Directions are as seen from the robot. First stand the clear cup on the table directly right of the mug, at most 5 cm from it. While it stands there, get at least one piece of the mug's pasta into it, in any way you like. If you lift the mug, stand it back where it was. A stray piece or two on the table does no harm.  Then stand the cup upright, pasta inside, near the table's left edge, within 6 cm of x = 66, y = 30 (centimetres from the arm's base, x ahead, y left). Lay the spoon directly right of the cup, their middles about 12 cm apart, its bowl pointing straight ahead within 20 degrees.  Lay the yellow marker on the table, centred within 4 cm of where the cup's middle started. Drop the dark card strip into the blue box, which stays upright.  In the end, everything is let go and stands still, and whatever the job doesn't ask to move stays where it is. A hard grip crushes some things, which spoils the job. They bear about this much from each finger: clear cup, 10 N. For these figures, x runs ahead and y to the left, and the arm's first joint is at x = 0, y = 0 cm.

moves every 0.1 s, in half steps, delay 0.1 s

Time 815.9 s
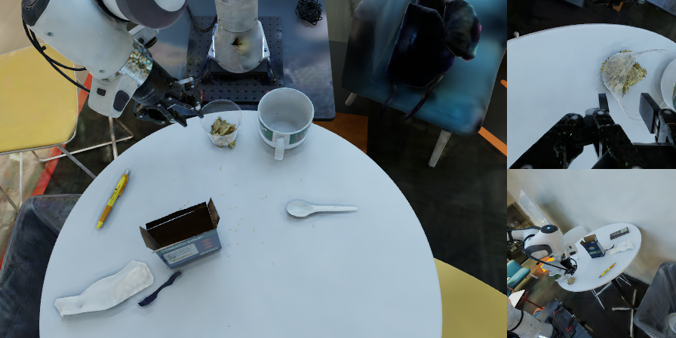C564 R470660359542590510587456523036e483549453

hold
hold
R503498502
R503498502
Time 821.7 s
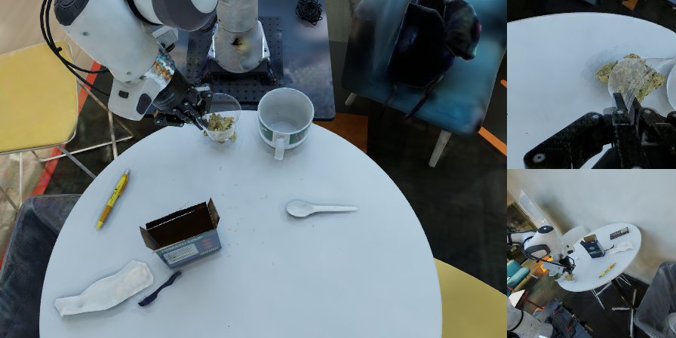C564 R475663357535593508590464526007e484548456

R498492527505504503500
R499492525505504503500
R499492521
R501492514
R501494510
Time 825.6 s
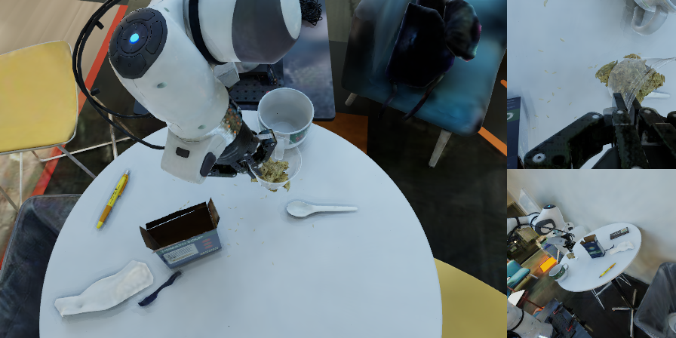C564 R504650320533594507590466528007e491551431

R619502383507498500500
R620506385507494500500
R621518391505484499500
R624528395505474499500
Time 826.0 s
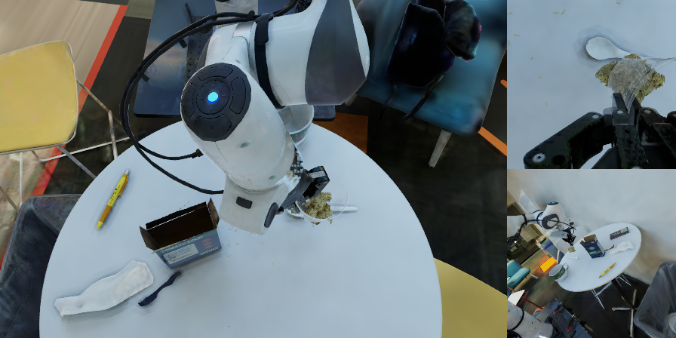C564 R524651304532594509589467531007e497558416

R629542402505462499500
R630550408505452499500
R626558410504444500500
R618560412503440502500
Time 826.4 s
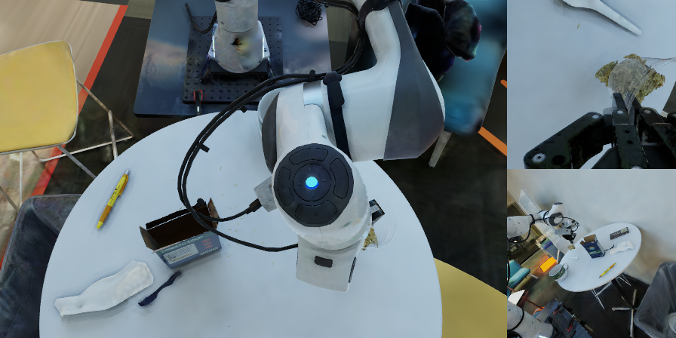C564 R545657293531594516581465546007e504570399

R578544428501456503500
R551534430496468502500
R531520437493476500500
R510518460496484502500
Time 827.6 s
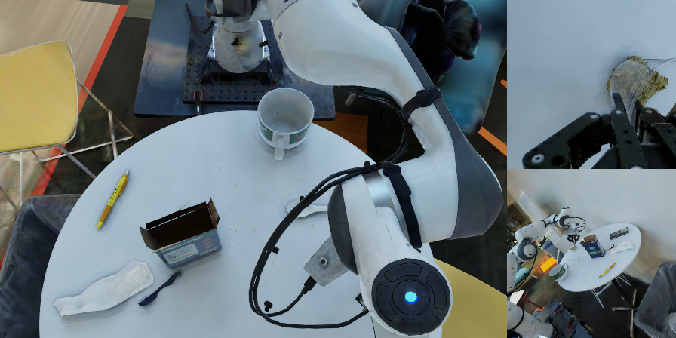C564 R561673282526593525567464565014e512597381

R490496497499498502507
R489496498
R491496499
R496498500
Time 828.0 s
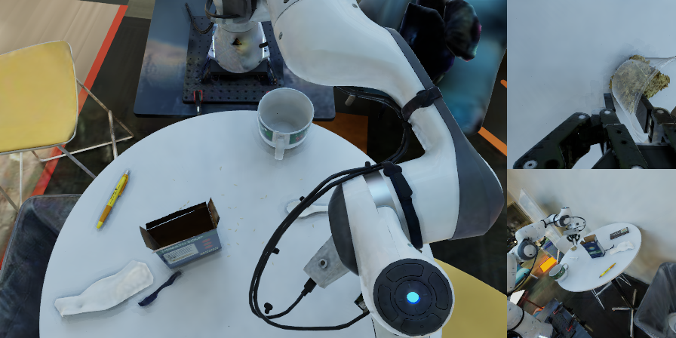C564 R560673281525594524567465566026e512597381

hold
hold
hold
hold
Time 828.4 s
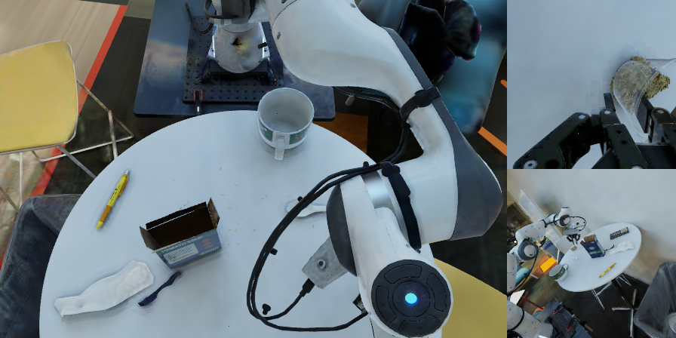C564 R560672281525594525566465566026e511598380

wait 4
R492474493
R487450487
R477422484499498502500
R471406483497496501500
R473430498492488502510
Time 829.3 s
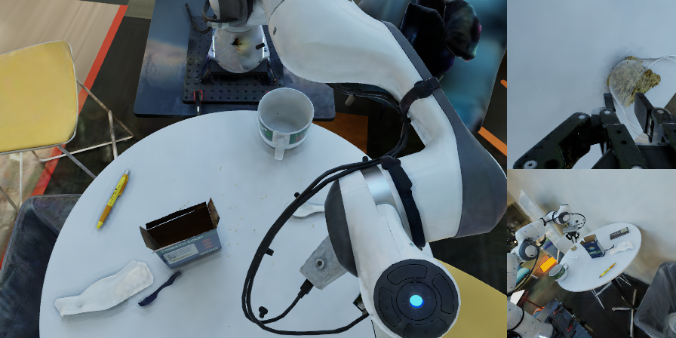C564 R557665281524594525565465567026e510598380

R473460521486480503510
R481488531489480503508
R476496560484470504500
R476496567485472505500
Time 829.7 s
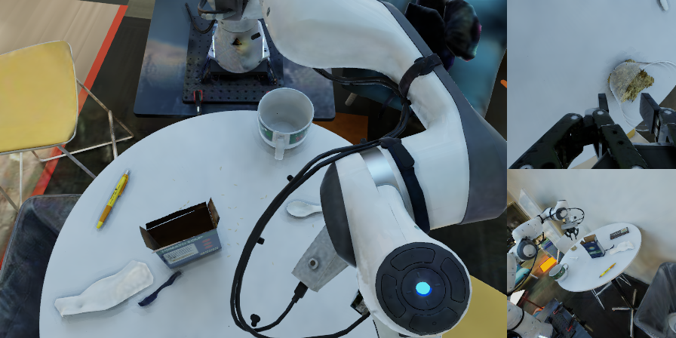C564 R553659280522595522560469574036e509594382

R461506600479456508500
R464508599483462509500
R449522628478448510500
R456520611483460509500
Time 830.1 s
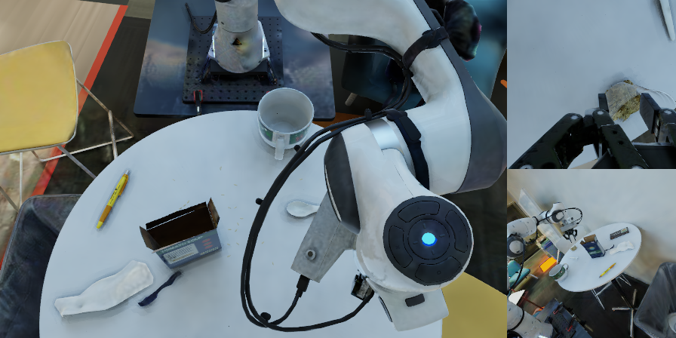C564 R550660286515597517545478587036e509580390

R446528629478450510500
R441534642475442511500
R441534637475444511500
R446530633479450508500
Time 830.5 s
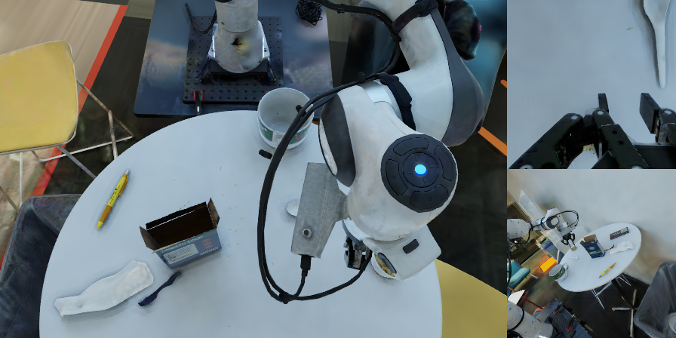C564 R544664298505599511521488597036e507568402

R455518610481464505500
R461512589485472502500
R468508569487482502500
R474506555490488501500
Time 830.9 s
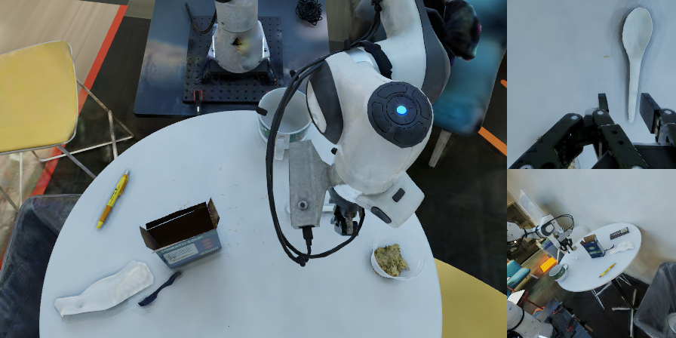C564 R540668310500600504501496600036e504559414

R481504543491494499500
R488502532494496499500
R491500527494498499500
R491500523
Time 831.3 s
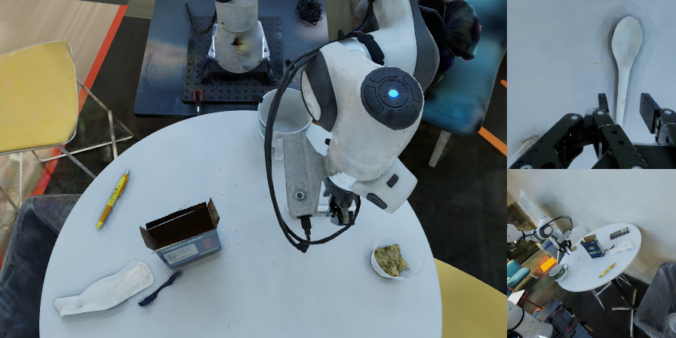C564 R538668313499600503497497600036e503557417

R491500523
R491500523
R490502524
R490504524
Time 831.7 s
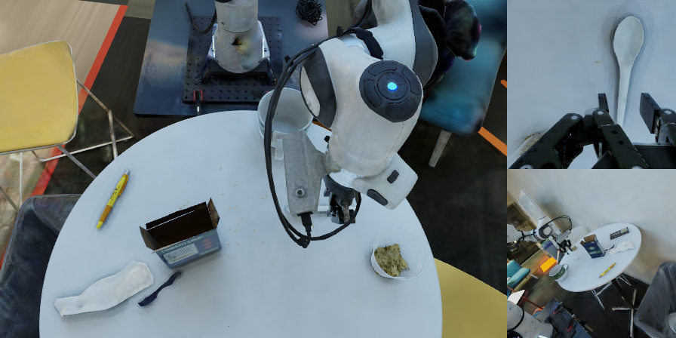C564 R538667313499600500497500600036e502556419

R492510521
R495512513
R497510505
R499506497
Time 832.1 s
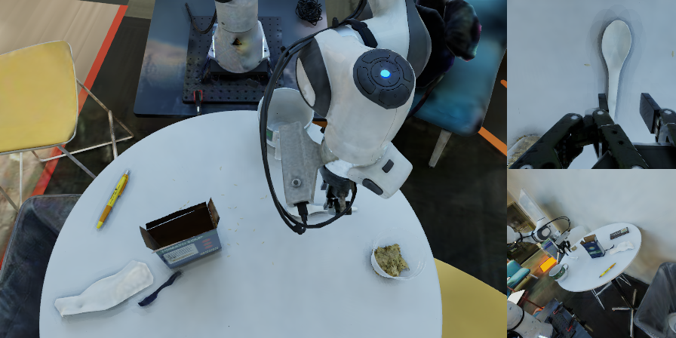C564 R537668316499600500497500600036e502555422

R501502494
R501500494
R504500493
R504500493
R506500494
R504500493
R503500495
R503502495
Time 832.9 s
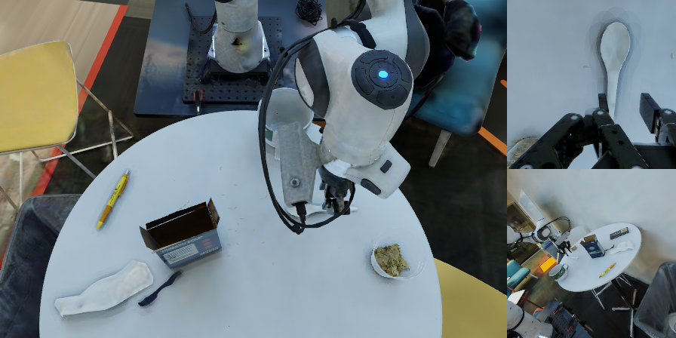C564 R537668317499600500497500600036e502555422

R502504497
R501504498
hold
hold
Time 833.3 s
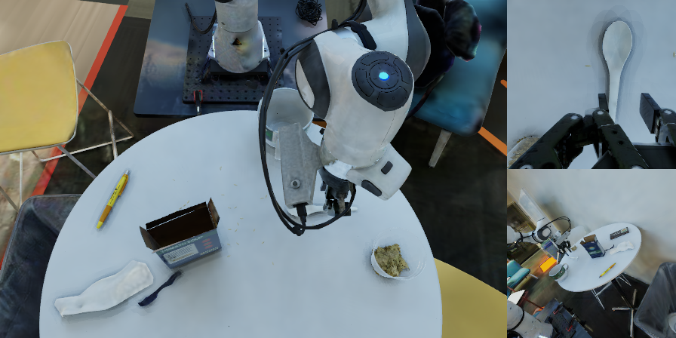C564 R537668316500600500497500600036e502555421

hold
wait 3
R497522501
R496546500
R497566498
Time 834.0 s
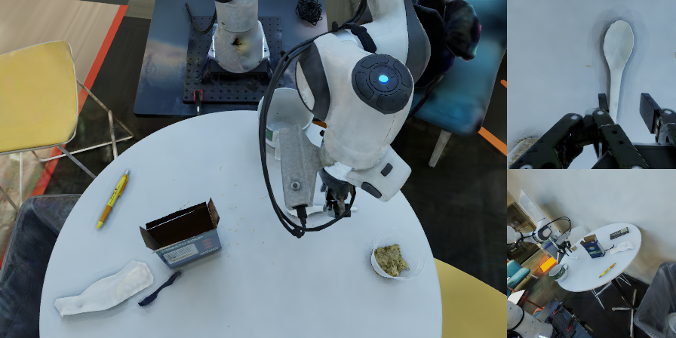C564 R537669316499600500497500600036e502556420

R498576496
R499570497
R498556499
R497538501
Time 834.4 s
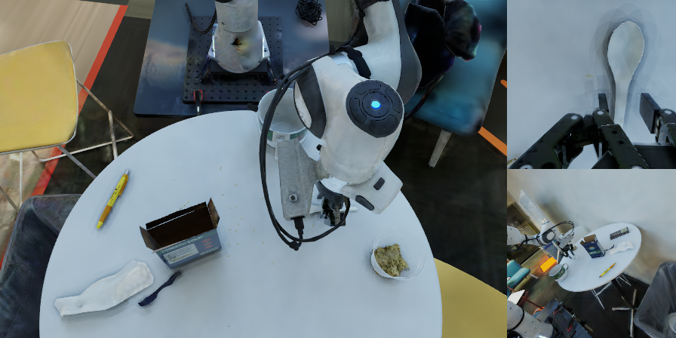C564 R537679315499600502497498600036e503558416

R497524501
R498512503
R498506503
R497504505497502498464
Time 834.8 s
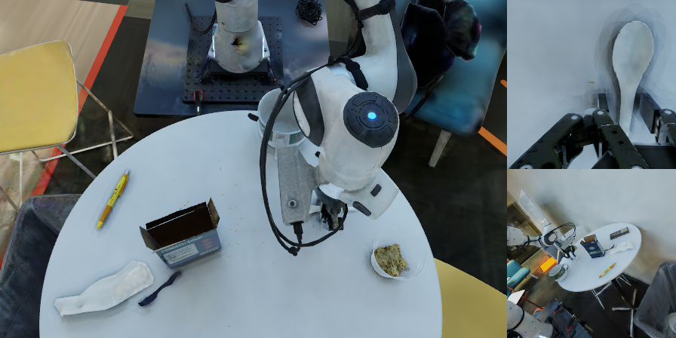C564 R537682315499600502497498600036e504559414

R497504505497502498464
R497504505497502498466
R498506508498500499476
R497506510498500499486
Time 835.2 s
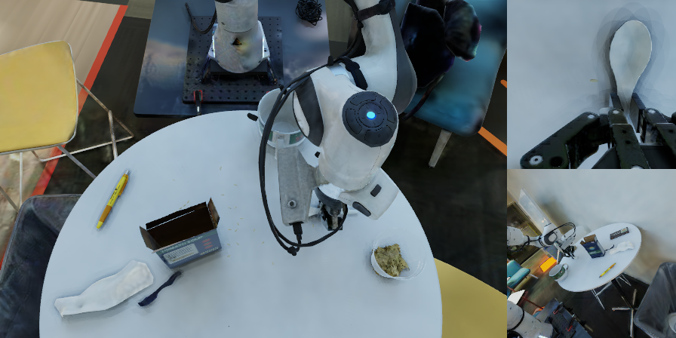C564 R537682314499600501497499600013e504559414

R497506510498500499487
R497506510498500499487
R497506510
R497506510
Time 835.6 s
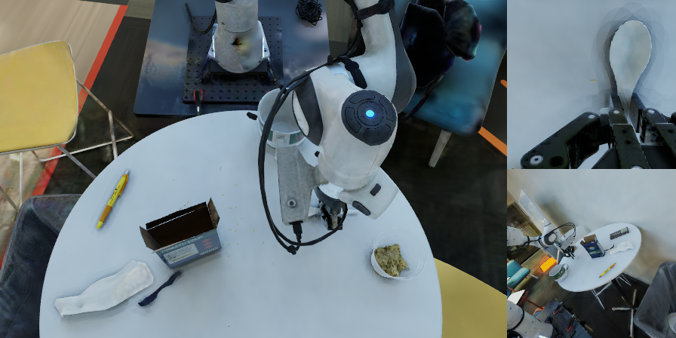C564 R537682314500600500497500600013e504559414

R497506510
R497506510
R497506510
R497506510
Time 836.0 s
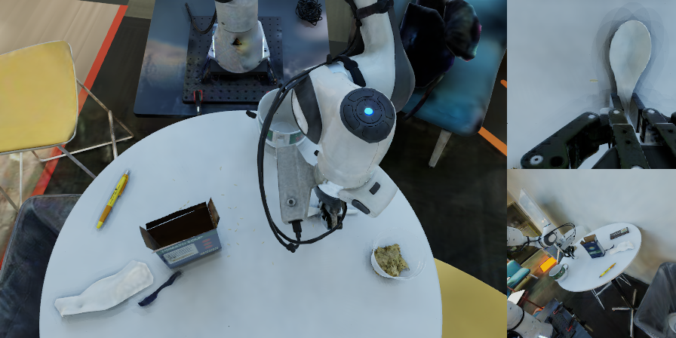C564 R537682315500600500497500600013e504559414

R497506510
R497506510
R497488510
R497468510
R497458510
R498448508
R498450511
R498454511
R499464509
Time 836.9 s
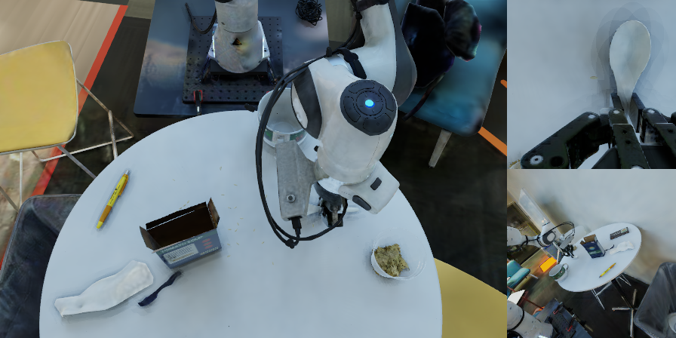C564 R537678314500600499498501600013e503558416

R499472509
R499478509
R499482509
R500482507
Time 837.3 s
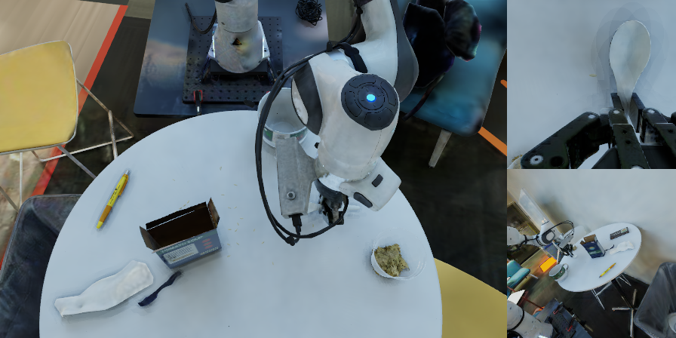C564 R537677315500600499498501600013e503557417

R500482507
R500482504
R502484501
R501490498
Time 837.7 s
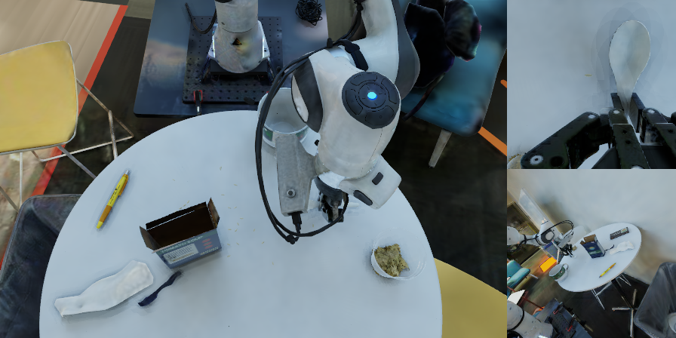C564 R536675316500600500497500600013e503557418

R502496497
R502502497
R502504497
R499504497
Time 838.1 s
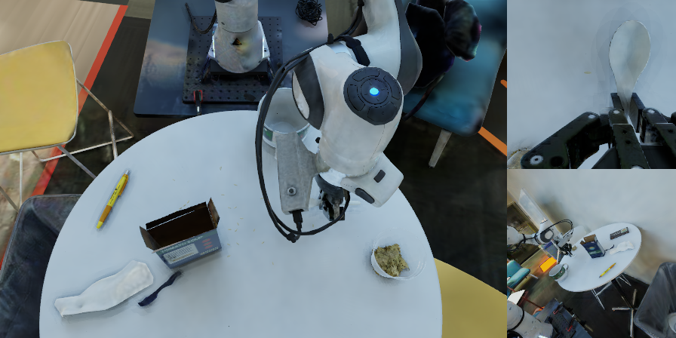C564 R537674316500600500497500600013e502556419

R499504497
R499504497
R500504496
R502504497
R502504497
R502504497
R502504497
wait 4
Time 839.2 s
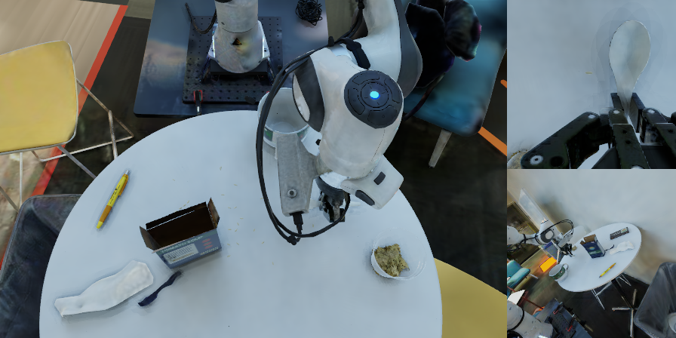C564 R537675316500600500497500600013e502557418

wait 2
R498498492500486500490
R499498483500472500490
R496498465500446500490
R495500450500424500490
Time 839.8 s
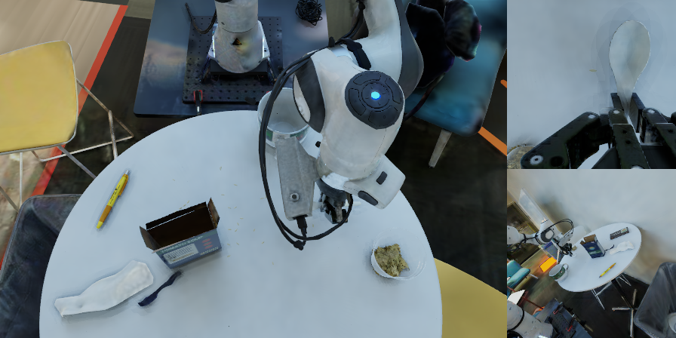C564 R537674314500600500489500599013e503557417

R494500436501406503490
R492502428501396503490
R492502423501392503490
R494502420501388503490
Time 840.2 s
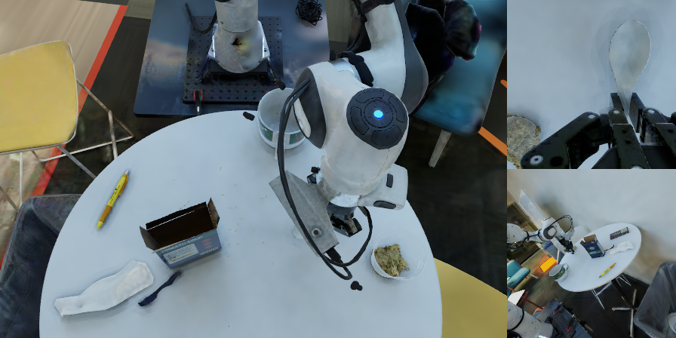C564 R536673307500600500445501584013e503560412

R494502420501388503490
R496500421501388503490
R498506429502402501490
R499512439502416501490
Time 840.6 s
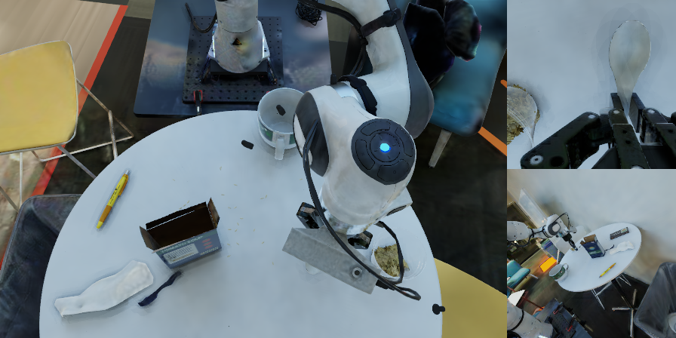C564 R535673296500600499409500542013e502565404

R501528456502444501490
R501542471501464503490
R500546484501480503490
R502542489499490502490e483522474
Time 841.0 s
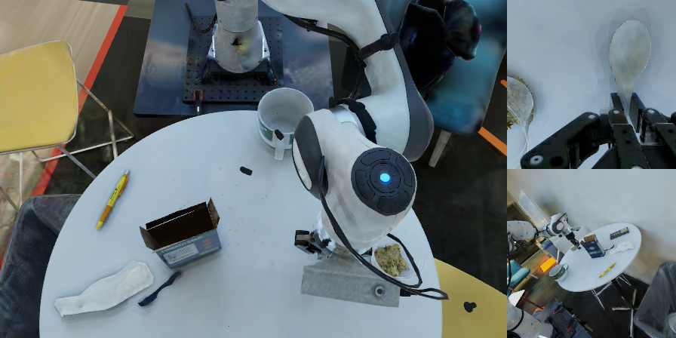C564 R535677291500600500401500514013e501570398

R503530490e479516480
R503522488
R503512488
R504508489
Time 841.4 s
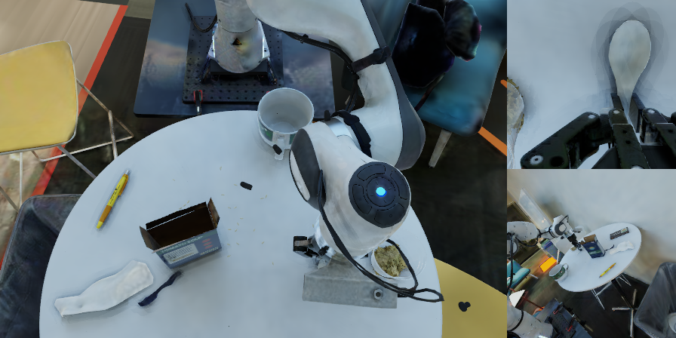C564 R535681291500600502400500510013e499572395

R508504491496502500514
R508504491495502501511
R506504490495502501511
R505504491
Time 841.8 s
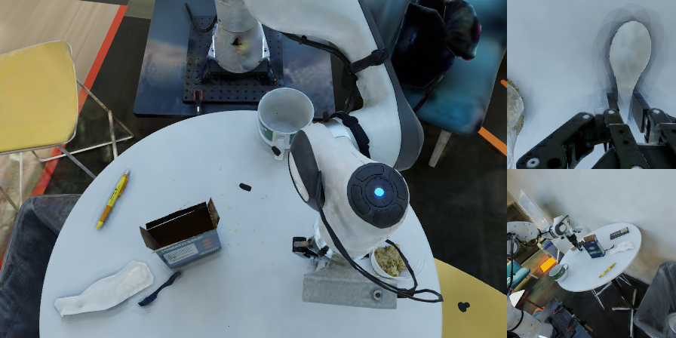C564 R535681290500600501400500510022e499573395

R503504495
hold
hold
hold
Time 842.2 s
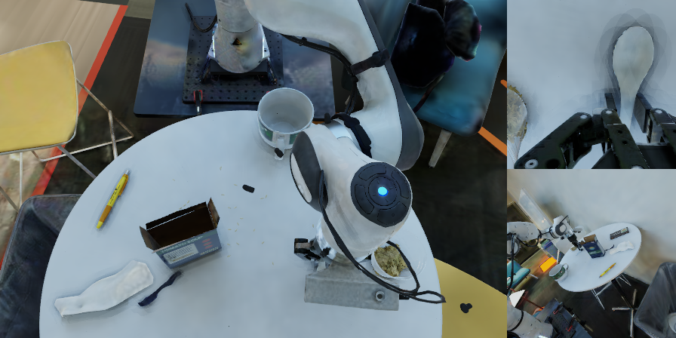C564 R535682289500600500401500511024e499573395

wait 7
R499474502
R499448502
R492420498
R483400497
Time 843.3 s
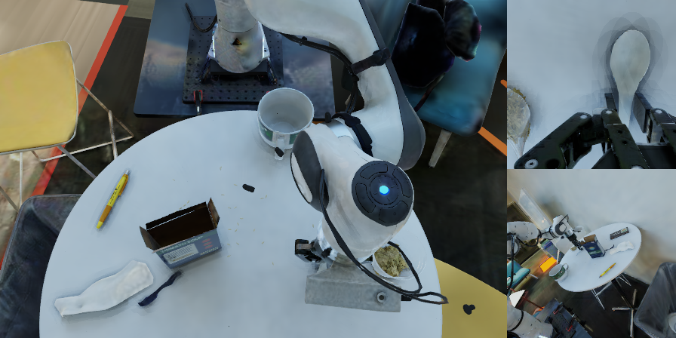C564 R536680288500600498401500511024e499573395

R450412475e472498500
R424434452507500500500e463522476
R394466425507500500500
R381490403508498498500
